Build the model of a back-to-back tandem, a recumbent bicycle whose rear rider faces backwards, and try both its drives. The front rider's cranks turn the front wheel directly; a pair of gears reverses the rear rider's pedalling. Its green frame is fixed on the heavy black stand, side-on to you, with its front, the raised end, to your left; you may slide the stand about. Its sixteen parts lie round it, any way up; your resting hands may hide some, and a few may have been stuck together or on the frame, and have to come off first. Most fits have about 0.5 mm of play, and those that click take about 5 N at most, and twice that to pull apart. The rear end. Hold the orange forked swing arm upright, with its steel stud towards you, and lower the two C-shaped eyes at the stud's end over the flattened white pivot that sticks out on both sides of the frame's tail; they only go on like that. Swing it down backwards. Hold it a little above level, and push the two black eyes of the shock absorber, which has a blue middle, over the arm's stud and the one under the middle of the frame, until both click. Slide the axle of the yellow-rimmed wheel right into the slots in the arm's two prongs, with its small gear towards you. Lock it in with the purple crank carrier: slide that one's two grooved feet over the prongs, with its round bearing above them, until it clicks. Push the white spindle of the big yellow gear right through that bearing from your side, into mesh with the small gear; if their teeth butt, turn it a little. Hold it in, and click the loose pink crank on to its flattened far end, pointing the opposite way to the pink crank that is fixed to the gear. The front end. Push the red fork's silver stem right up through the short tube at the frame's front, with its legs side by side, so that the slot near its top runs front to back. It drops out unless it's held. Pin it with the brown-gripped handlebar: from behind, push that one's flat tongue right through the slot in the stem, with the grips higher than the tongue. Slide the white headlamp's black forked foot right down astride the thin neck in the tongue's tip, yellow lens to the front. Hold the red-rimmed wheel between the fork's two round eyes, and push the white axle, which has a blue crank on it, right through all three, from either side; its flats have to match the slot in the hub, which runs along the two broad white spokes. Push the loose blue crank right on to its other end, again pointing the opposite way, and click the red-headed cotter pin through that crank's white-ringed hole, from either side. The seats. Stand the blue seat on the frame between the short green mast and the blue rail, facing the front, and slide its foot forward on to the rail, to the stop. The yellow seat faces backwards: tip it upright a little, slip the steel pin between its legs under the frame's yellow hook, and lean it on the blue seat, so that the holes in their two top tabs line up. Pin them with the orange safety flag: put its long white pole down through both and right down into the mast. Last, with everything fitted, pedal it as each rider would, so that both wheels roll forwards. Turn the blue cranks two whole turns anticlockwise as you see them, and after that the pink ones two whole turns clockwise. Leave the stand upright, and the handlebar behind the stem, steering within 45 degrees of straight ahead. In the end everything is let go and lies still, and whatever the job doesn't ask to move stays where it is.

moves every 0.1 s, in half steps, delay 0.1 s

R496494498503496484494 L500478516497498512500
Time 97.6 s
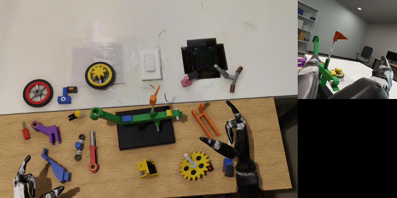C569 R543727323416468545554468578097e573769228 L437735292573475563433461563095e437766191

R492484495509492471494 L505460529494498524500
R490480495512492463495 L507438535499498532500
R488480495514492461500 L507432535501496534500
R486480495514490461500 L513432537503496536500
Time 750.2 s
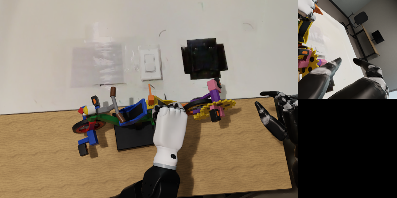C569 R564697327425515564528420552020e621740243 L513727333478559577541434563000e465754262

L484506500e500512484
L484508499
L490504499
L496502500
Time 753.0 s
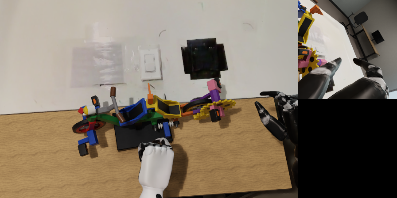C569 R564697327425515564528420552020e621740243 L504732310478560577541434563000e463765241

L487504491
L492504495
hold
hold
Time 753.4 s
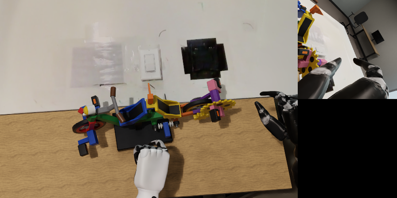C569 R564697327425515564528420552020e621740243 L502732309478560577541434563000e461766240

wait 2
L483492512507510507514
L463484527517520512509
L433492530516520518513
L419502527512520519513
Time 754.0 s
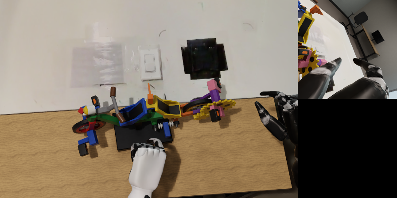C569 R564697327425515564528420552020e621740243 L499732311483554582551433555006e451765242

L438504518509512515507
L439518506503506510513
L446532493497510508513
L439540488497508510507
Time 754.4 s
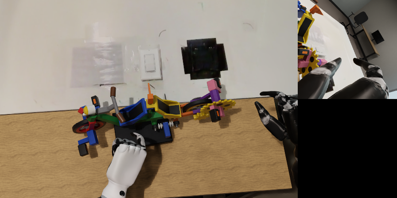C569 R564697327425515564528420552020e621740243 L488733314488549586562435545019e430761241

L438544480497504508512
L440546472495502506512
L445548469493500505507
L445540463497500508514
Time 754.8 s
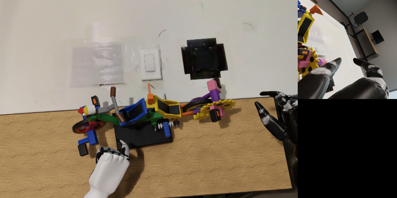C569 R564697327425515564528420552020e621740243 L476742309490549586567439543030e414757229

L446536455499502508514
L446532457501500508508
L464520473e484494440
L470510479503504508500e485490450
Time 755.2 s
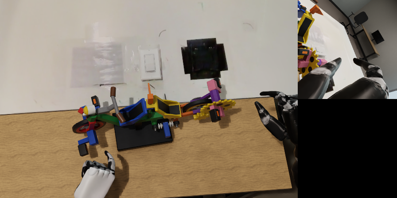C569 R564697327425515564528420552020e621740243 L468747302489548587570442541040e406753218

L468502481509506511500
L463504483509506513500
L469504485507504511500
L479502492503502506500e494494473
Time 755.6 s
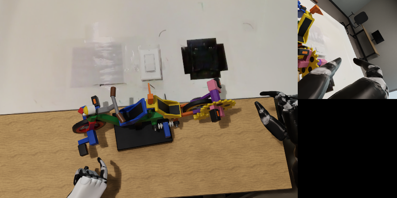C569 R564697327425515564528420552020e621740243 L462746298491541591576444533040e401750209

L484504502502504502500e500498482
L483506508500506500500
L483506510500508502500
L483502510502510502500
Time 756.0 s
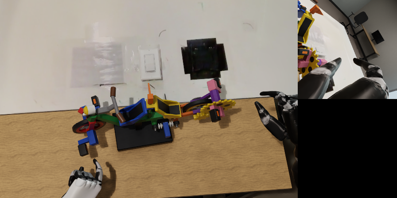C569 R564697327425515564528420552020e621740243 L461747298494541591578445530040e400748207

L483502512504510502500e494494495
L483500512504508502500e501500494
L487502509
L494504503
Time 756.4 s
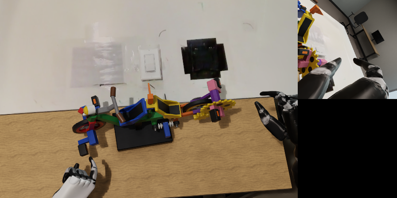C569 R564697327425515564528420552020e621740243 L458747300500538593581445523040e397746207

hold
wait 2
L501508514
L500514524498500498500
L500514526
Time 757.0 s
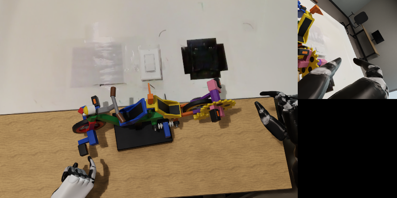C569 R564697327425515564528420552020e621740243 L457749301499539592581446524040e398746207

L502506522
L502504518e517518510
L502504516e517518508
L500502516
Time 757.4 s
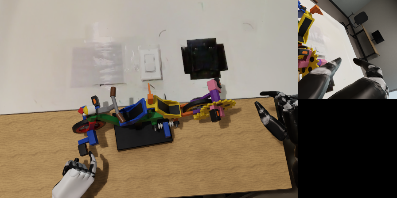C569 R564697327425515564528420552020e621740243 L457751306500540592580445524040e399748210

L500504516
L502502518
L503502514
L503500506500500500460
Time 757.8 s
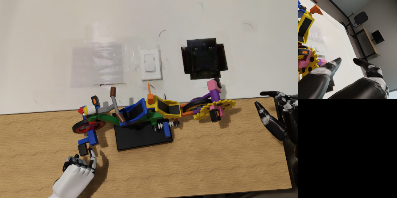C569 R564697327425515564528420552020e621740243 L456752308499540592580446524040e401749211

L504498502500500500460
L502498502500500500483
L502498502500500498484
L502498502500500498484
hold
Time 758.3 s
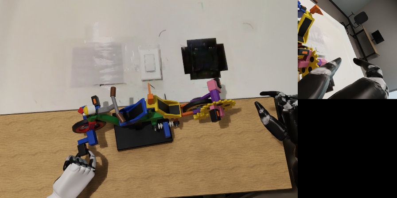C569 R564697327425515564528420552020e621740243 L456752308500540592580445524022e401750211

hold
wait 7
L510514503
L520528506
L529530509
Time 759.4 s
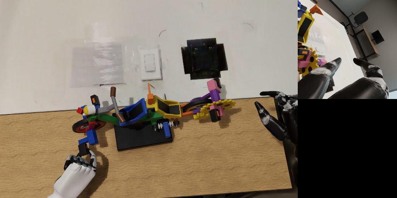C569 R564697327425515564528420552020e621740243 L458755309499541591580445525022e403751212

L535522511
L539510514
L543500514
L541490512
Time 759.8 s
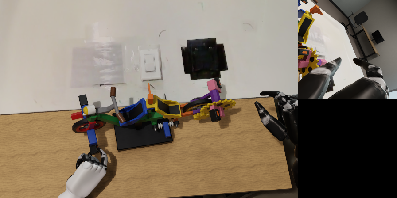C569 R564697327425515564528420552020e621740243 L465758311500541591580445525022e408755215

L539482512
L531472509
L525464508
L514458503
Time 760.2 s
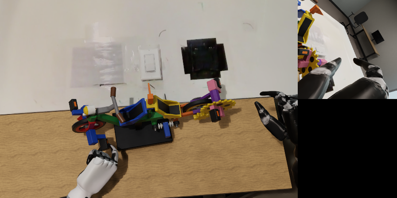C569 R564697327425515564528420552020e621740243 L472753313500541591579445525022e412758220

L508454501
L496456498
L486456495
L475462492
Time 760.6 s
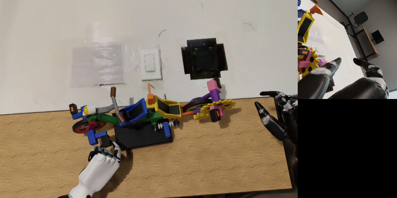C569 R564697327425515564528420552020e621740243 L473746313500541591579444526022e411757223

L467468489
L459480488
L453490488
L453502486
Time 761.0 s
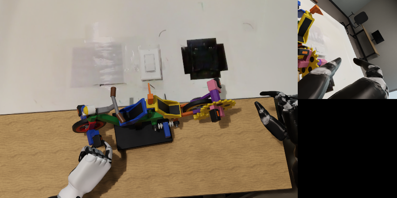C569 R564697327425515564528420552020e621740243 L467741311501541591579444524022e406753222

L453512486
L457526488
L461534490
L472546493
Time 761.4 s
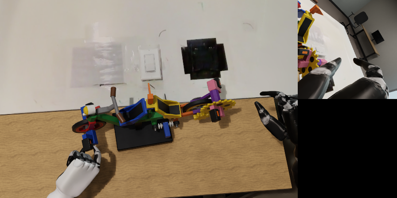C569 R564697327425515564528420552020e621740243 L460743309502538592579443522022e401750215

L480554496
L492556499
L502560502494498503490
L520558506494500503490
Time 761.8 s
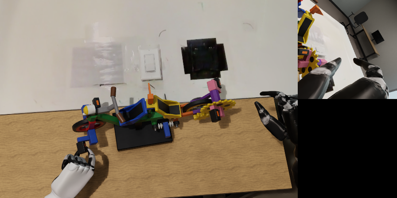C569 R564697327425515564528420552020e621740243 L457752309499540592580445524022e402751212

L531538509
L537524510
L541514512
L543500512
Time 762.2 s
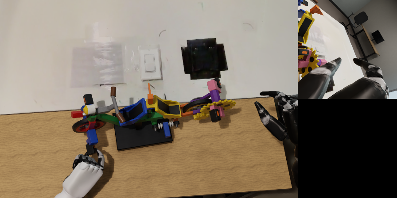C569 R564697327425515564528420552020e621740243 L463758311500540592580446524022e408755214

L543490512
L539478510
L533470509
L526460506
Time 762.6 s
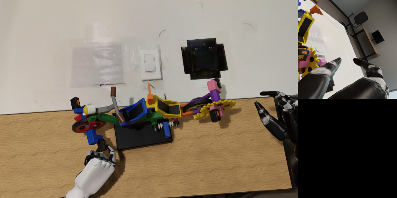C569 R564697327425515564528420552020e621740243 L470756313500541591580445525022e412758218

L518456504
L504454500
L494454497
L484458495
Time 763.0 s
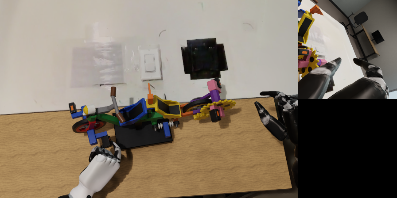C569 R564697327425515564528420552020e621740243 L473747313500541591579445525022e411757222

L475462492
L467472489
L459478488
L455492486
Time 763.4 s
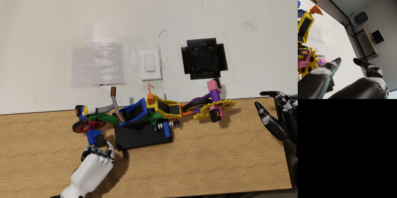C569 R564697327425515564528420552020e621740243 L468741312501541591580445524022e407754221

L453500486
L455514486e469476465
L455524490
L465536491
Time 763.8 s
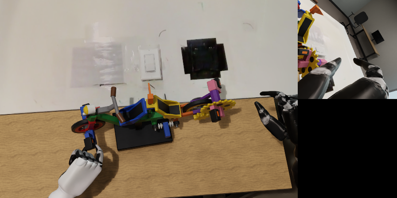C569 R564697327425515564528420552020e621740243 L462741310501539592580444522022e402750217

L471546493
L484550495
L492546497
L496544500
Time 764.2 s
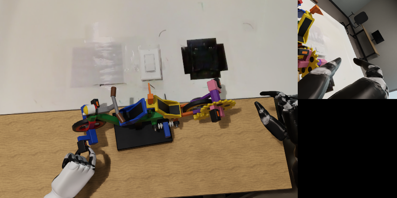C569 R564697327425515564528420552020e621740243 L457747309500537593580444522022e401750213

L500532500
L506516501
L506514501
L508514501
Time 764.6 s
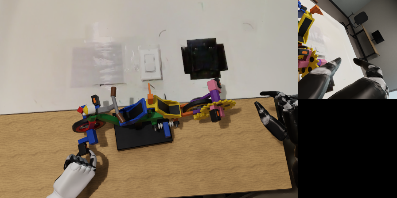C569 R564697327425515564528420552020e621740243 L457753309500541591580446524022e402751212

L508512501
L510512501
L508510503
L504506500
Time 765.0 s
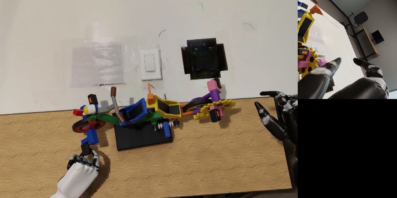C569 R564697327425515564528420552020e621740243 L459755309500541591580446525022e404752212

hold
hold
hold
L500500500502500500522
L498500500500500500522
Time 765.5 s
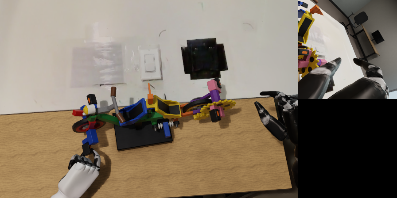C569 R564697327425515564528420552020e621740243 L459756309500540592580445524022e404753212

L500500498500500500516
hold
hold
hold
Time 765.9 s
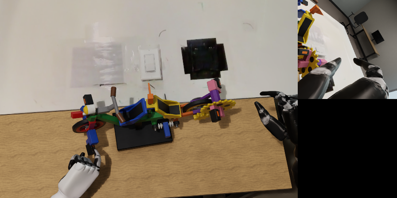C569 R564697327425515564528420552020e621740243 L459756309500540592580445524031e405753212

hold
hold
hold
hold
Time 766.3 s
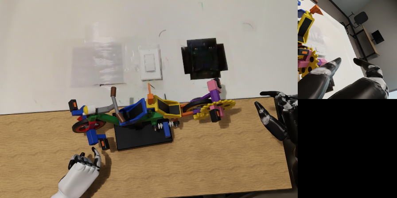C569 R564697327425515564528420552020e621740243 L459756309500540592580445524031e404753212

hold
L492480483
L483460464
L510450457500502498505
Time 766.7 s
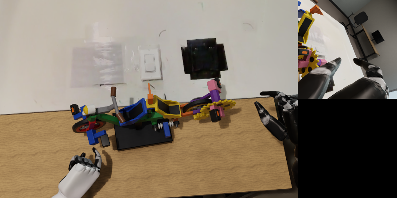C569 R564697327425515564528420552020e621740243 L459753308501539592580444523031e404752211

L536452459500502496505
L559454473501506494506
L570462486499506494506
L573466495498506496500
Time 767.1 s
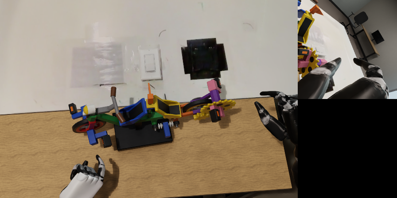C569 R564697327425515564528420552020e621740243 L465745301502540592579444523034e403752210

L552470499502506496500
L551478515500506498505
L557486529494504501505
L571480535494506501500
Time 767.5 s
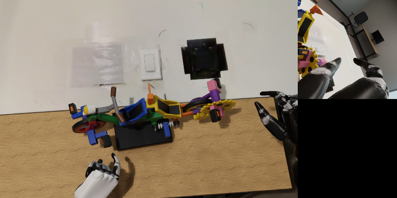C569 R564697327425515564528420552020e621740243 L476741304503543590580445524037e409756220

L554480523498506500500e515496576
L554478523500506500505e513490578
L562482528498506504505
L571480531498506504500
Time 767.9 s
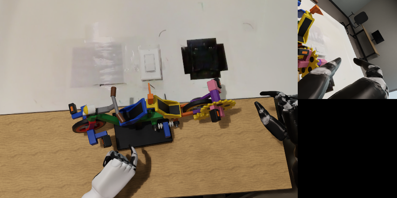C569 R564697327425515564528420552020e621740243 L486739308505545589581446523038e414757232

L554482519
L555480513500506500505e520478570
L565480514500506504505e524470583
L577474515501508506500
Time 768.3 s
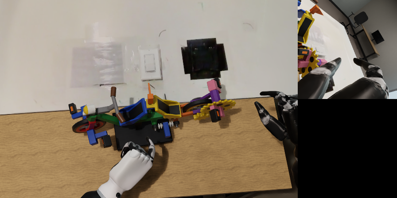C569 R564697327425515564528420552020e621740243 L498736312506547588583448522040e423755247

L555478509502506502500
L558478501500508502500e533476557
L564480500499508506500e540468568
L576470503503508506500
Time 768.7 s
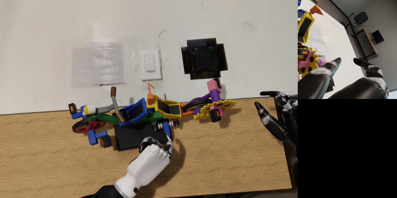C569 R564697327425515564528420552020e621740243 L508733314508548588584450520040e429752257

L556476499502506502500
L557478493502506502500e540472548
L565480490501506506500e547464555
L575474491505508509500
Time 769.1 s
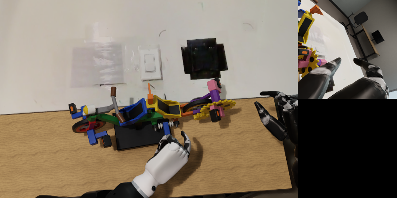C569 R564697327425515564528420552020e621740243 L519729314508547588586453517040e437747267

L557478491504508504500
L555482493503504506500
L561484496501502508500e554462541
L565482496503504508500e556456541
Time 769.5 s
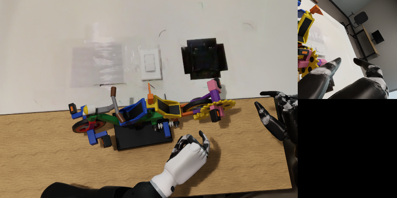C569 R564697327425515564528420552020e621740243 L531726313508547588589457515040e448742274

L557480495505504507500
L534490497
L526496504500500504500
L521502512e516474520
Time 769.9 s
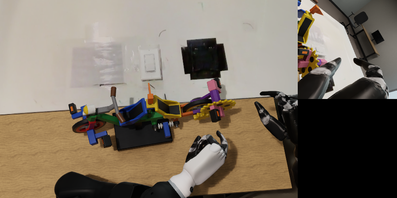C569 R564697327425515564528420552021e621740243 L539723313508545589590459513040e456737279

L519500514499498506500e514472519
L515498513501498506500
L515500509
L515502509500498502500
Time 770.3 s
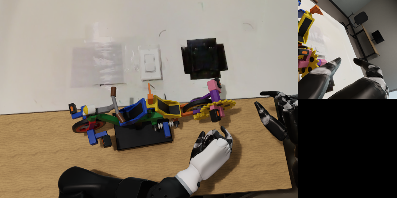C569 R564697327425515564528420552021e621740243 L541723316504545589591462515040e459733281

L515500509498498504500
L515500507e513480511
L512498505e507482511
L504498502
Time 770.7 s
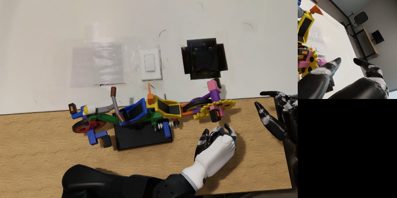C569 R564697327425515564528420552021e621740243 L544724317503546589592463516040e461732282

hold
hold
hold
hold
hold
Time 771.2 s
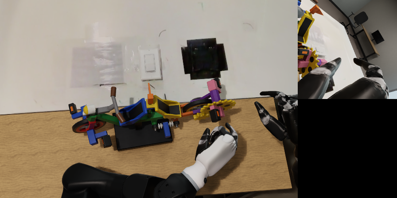C569 R564697327425515564528420552021e621740243 L544723317504546589592463515040e461731283

hold
L501508512500498502500
L500514522
L500516524
L500512520
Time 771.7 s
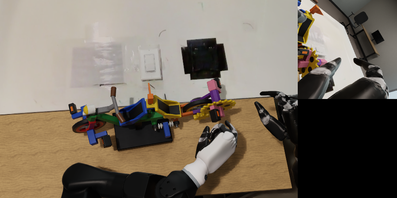C569 R564697327425515564528420552021e621740243 L544725320502546589592464516040e461731283

L500510518
L499508516
L497508516
L497508516
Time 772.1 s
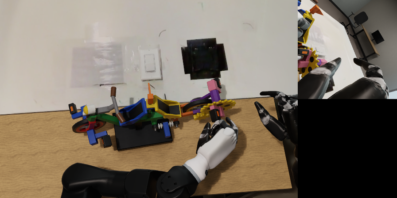C569 R564697327425515564528420552021e621740243 L545727323503546589592464516040e461731283

L499508516
L499506512
L497502506500498500460
L498500502500498500460
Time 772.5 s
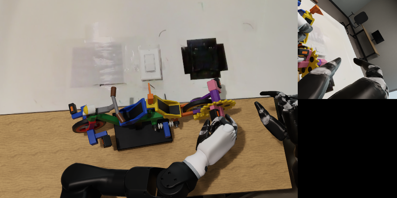C569 R564697327425515564528420552021e621740243 L545728325503546589592464516023e460731283

L500500502500500500483
L500500502500500500483
L498500502502500500483
hold
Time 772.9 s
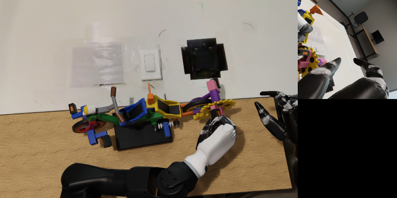C569 R564697327425515564528420552021e621740243 L545728325503546589592464516023e460731283

hold
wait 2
L516494503
L533488507
L541496510
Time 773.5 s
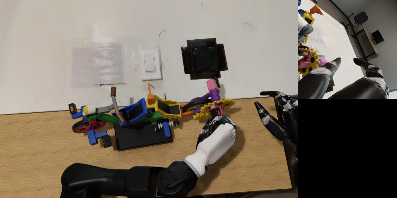C569 R564697327425515564528420552021e621740243 L546727325502546589592464516023e461731283

L543506510
L539518508
L538526506
L530536503
